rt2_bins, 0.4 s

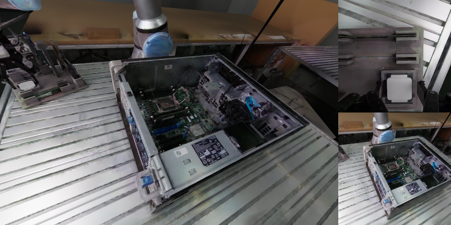R 93 -493 33, -1 0 -100, 35 -93 -1, 60. Camera 661 -230 409, -55 38 -74, 42 90 15

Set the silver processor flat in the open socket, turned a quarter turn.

0 128 128 128 128 128 128 84
